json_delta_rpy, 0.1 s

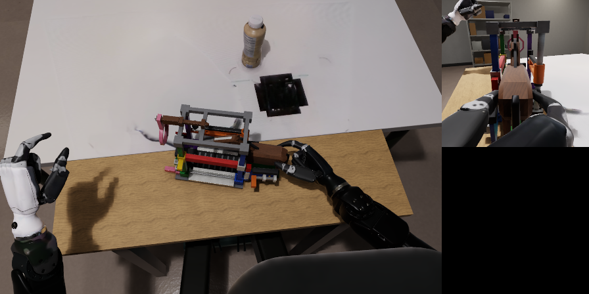R 458 -102 118, 22 97 0, 97 -22 -2, 38, tips -1 88 172, -2 144 179, -14 100 120, -32 100 120, -50 102 118. L 420 344 322, 80 -60 1, 36 50 79, 33, tips -1 97 165, -5 146 174, 7 102 116, 26 106 115, 44 111 111. Camera 117 64 872, 44 -3 -90, -8 -100 0

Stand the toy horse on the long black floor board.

{"right": {"position": {"x": 1.5, "y": 2.5, "z": -0.3}, "grip": 0.00}, "left": {"grip": 0.40}}
